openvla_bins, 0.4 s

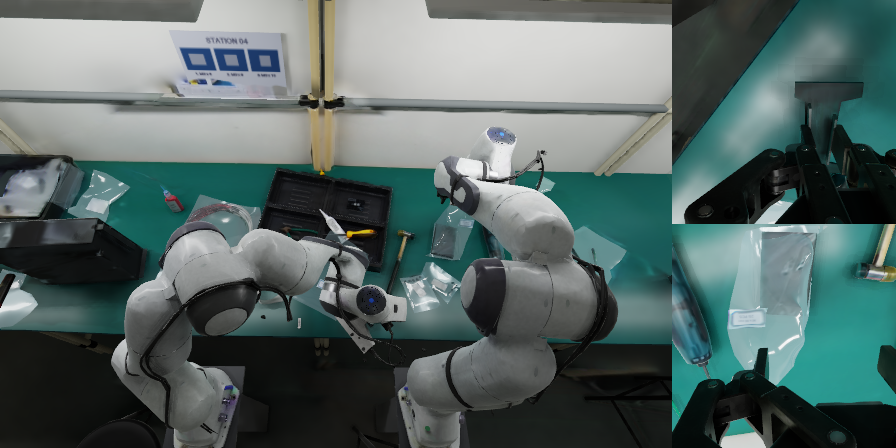R 386 -65 1163, -1 43 90, -98 -17 7, 83. L 132 288 1163, 15 33 93, -62 -71 35, 20. Camera 1189, 2 -50 -87

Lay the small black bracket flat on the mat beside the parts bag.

128 128 128 128 128 128 239 128 131 134 127 128 129 0
